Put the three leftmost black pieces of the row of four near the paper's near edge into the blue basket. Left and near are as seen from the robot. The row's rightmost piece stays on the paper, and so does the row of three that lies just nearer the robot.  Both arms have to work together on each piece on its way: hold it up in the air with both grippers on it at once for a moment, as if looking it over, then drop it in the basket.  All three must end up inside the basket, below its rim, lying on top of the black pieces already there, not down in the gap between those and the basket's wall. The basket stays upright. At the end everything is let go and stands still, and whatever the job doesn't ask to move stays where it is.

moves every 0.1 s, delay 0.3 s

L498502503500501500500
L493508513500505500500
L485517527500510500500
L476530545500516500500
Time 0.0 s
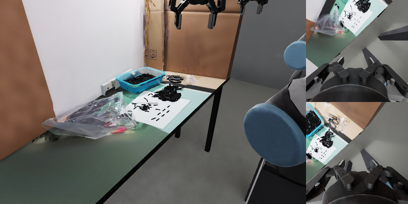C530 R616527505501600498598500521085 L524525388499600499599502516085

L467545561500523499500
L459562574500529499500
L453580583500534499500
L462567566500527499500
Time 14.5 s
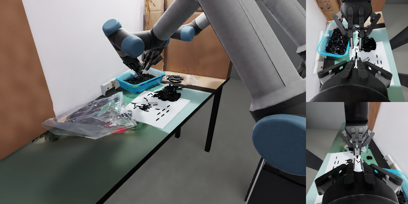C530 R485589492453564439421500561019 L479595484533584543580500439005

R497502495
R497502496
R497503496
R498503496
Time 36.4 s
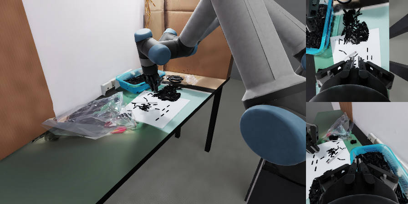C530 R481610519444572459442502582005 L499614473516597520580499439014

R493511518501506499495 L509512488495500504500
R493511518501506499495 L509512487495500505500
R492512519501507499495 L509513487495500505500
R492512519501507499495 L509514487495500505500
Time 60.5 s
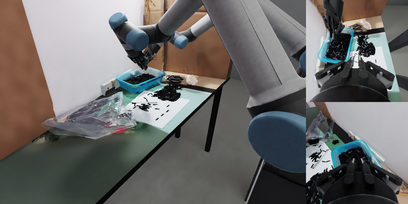C530 R476603541440577478465500594019 L485589491533584543579500439015

hold
hold
hold
hold
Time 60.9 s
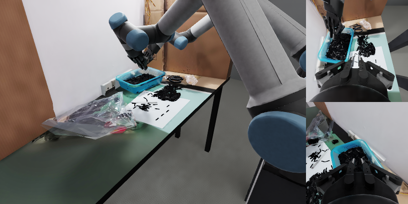C530 R476604541440577478465500594019 L485589491533584543579500439015

hold
hold
hold
hold
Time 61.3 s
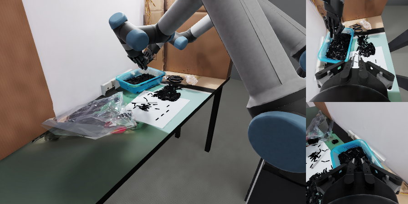C530 R476605541440577478465500594019 L485589491533584543579500439015

hold
hold
hold
hold
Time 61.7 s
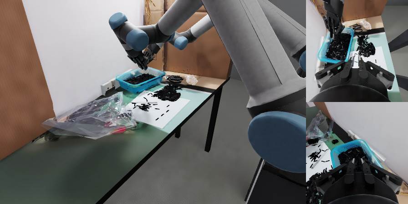C530 R476605541440577478465500594019 L485589491533584543579500439015

hold
hold
hold
hold
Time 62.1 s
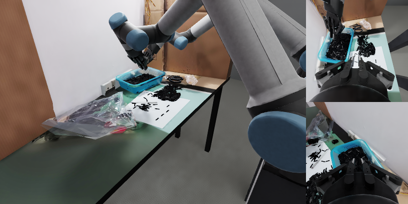C530 R476605541440577478465500594019 L485589491533584543579500439015

done
